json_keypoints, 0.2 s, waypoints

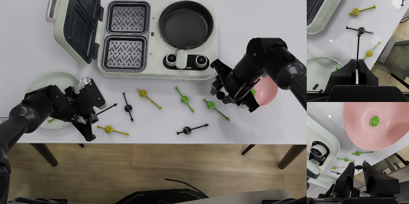R 297 -154 88, -6 25 -97, -77 -63 -12, 20. L 255 199 51, 12 -27 -96, -90 -43 1, 2. Camera 2 -4 857, 34 4 -94, 0 -100 -4
{"right": {"points": [304.2, -183.2, 203.9, 312.5, -141.2, 90.0, 282.1, -166.3, 85.4]}, "left": {"points": [240.3, 231.4, 165.9, 244.8, 194.4, 51.3, 264.6, 203.9, 51.1]}}

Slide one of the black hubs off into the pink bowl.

{"right": {"points": [318.2, -209.9, 207.4, 328.7, -178.1, 91.0, 306.5, -202.6, 87.0]}, "left": {"points": [249.7, 265.8, 169.8, 250.9, 237.1, 52.9, 268.6, 246.3, 52.5]}}
